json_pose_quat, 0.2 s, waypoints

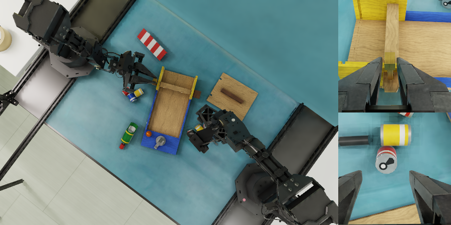R 74 -147 81, -14 4 -99, 22 98 1, 48. L 92 134 93, 32 -89 -31, -93 -35 4, 10. Camera -27 -23 1068, 5 3 -100, 59 -81 0
{"right": {"position": [0.074, -0.147, 0.081], "rotation": [0.071, -0.111, -0.991, -0.011], "gripper": 0.048}, "left": {"position": [0.092, 0.134, 0.093], "rotation": [0.349, 0.672, -0.449, 0.474], "gripper": 0.010}}

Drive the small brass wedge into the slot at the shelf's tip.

{"right": {"position": [0.073, -0.148, 0.080], "rotation": [0.072, -0.107, -0.992, -0.008]}, "left": {"position": [0.090, 0.132, 0.076], "rotation": [0.339, 0.672, -0.460, 0.472], "gripper": 0.000}}
